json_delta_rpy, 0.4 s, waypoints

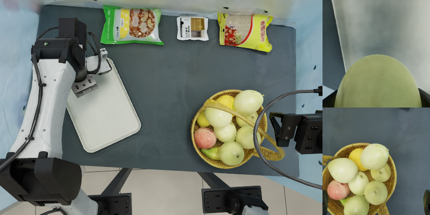R 276 -275 308, 46 0 -89, -1 -100 0, 98. L 434 271 90, 3 32 -95, -88 -45 -18, 75. Camera 268 24 711, 10 -3 -99, -5 -100 2

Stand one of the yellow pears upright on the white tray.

{"right": {"position": {"x": -0.1, "y": 0.0, "z": 0.0}}, "left": {"position": {"x": -2.7, "y": 43.6, "z": -3.8}, "rotation": {"roll": 4.2, "pitch": 9.2, "yaw": -8.0}, "grip": 0.71}}
